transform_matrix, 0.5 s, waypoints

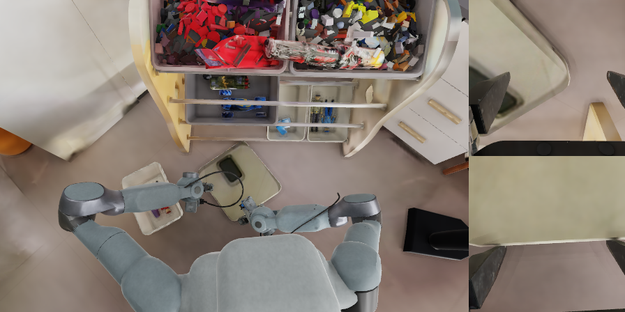R 243 -36 35, 19 10 -98, 47 -88 0, 92. L 373 181 142, 23 -3 -97, 16 99 1, 88. Camera 102 48 1452, 29 -3 -96, -9 -100 0
right matrix: 0.861 0.472 0.189 0.243 0.462 -0.881 0.097 -0.036 0.212 0.004 -0.977 0.035; gripper: 0.092
left matrix: -0.960 0.159 0.229 0.373 0.157 0.987 -0.028 0.181 -0.231 0.009 -0.973 0.142; gripper: 0.088

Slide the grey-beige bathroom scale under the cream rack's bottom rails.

right matrix: 0.902 0.372 0.218 0.262 0.364 -0.928 0.080 0.012 0.232 0.007 -0.973 0.048
left matrix: -0.972 -0.053 0.227 0.359 -0.051 0.999 0.015 0.196 -0.228 0.003 -0.974 0.142; gripper: 0.087
